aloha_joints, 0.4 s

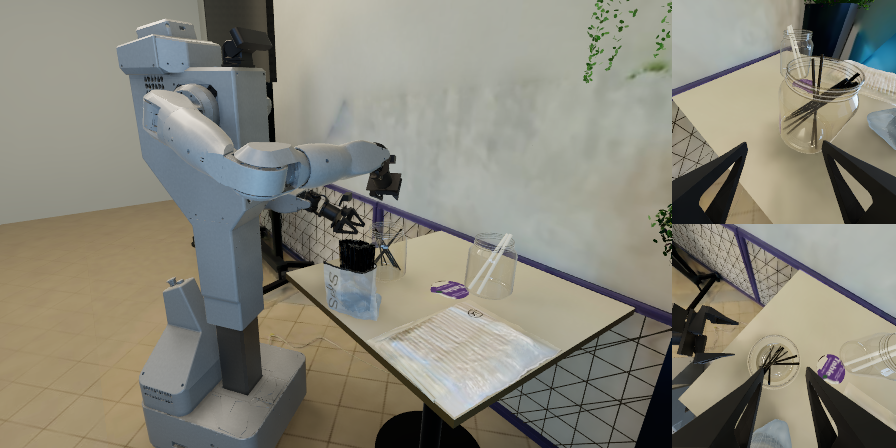R joints -76 -31 89 101 -57 -41 22, 541 150 299, 9 67 -74, 100 -6 7, 50. L joints -36 5 2 -128 5 25 0, 409 242 140, 92 -1 -39, -1 -100 0, 89. Camera 816 -1125 675, -32 88 -34, 94 34 0
[-0.636, 0.080, 0.041, -2.240, 0.092, 0.438, -0.007, 0.99, -1.333, -0.539, 1.555, 1.760, -0.994, -0.715, 0.376, 0.55]

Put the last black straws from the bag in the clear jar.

[-0.650, 0.078, 0.039, -2.249, 0.089, 0.430, -0.011, 0.99, -1.328, -0.542, 1.557, 1.762, -0.992, -0.712, 0.373, 0.56]
